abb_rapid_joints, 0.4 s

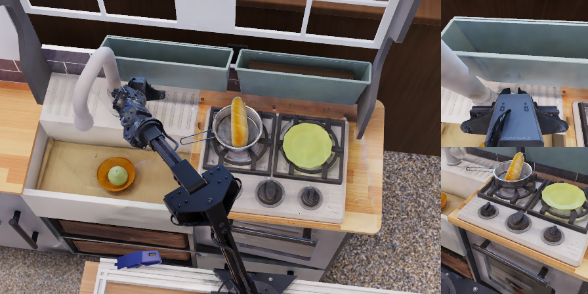R joints 40 28 -1 -41 32 64, 400 264 82, 67 8 -74, 10 -100 -2, 13. Camera -210 29 1257, 40 5 -92, 13 -99 0
MoveAbsJ [40.0,27.8,-0.7,-41.2,32.0,64.3], vmax, fine, tool0;
g_MoveTo 13.2;

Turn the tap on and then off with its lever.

MoveAbsJ [39.9,28.0,-1.0,-41.2,32.0,64.3], vmax, fine, tool0;
g_MoveTo 11.9;
